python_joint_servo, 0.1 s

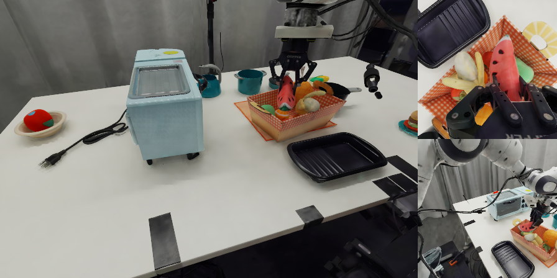R joints 3 37 -14 -93 17 114 24, 620 -66 137, -22 17 -96, 68 73 -3, 38. Camera 167 407 427, 72 -31 -62, -41 -91 -3
arm.servo_j([0.044, 0.645, -0.241, -1.617, 0.303, 1.986, 0.427])
arm.gripper.move(0.038)

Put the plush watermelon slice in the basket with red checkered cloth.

arm.servo_j([0.007, 0.742, -0.208, -1.560, 0.351, 2.007, 0.397])
arm.gripper.move(0.000)
